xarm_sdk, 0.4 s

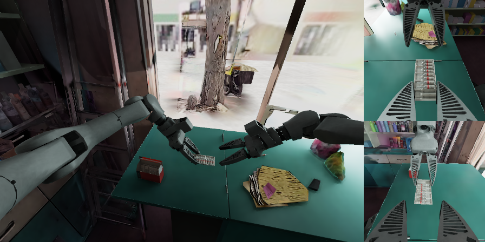R 538 -156 150, 14 77 -62, 98 -18 1, 85. L 558 -41 116, -11 -63 -77, -98 18 0, 54. Base. Camera 60 25 644, 84 1 -54, 1 -100 0
right.set_servo_cartesian([538.2, -155.9, 150.1, 179.4, -51.8, 80.2])
right.set_gripper_position(600)
left.set_servo_cartesian([557.7, -40.5, 116.3, -179.9, -39.9, -100.1])
left.set_gripper_position(381)
base.move(0.0, 0.0, 0.0)

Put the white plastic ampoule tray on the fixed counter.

right.set_servo_cartesian([542.4, -142.3, 137.4, 179.1, -51.8, 80.1])
right.set_gripper_position(604)
left.set_servo_cartesian([558.1, -41.2, 117.4, -179.8, -40.1, -100.3])
left.set_gripper_position(347)
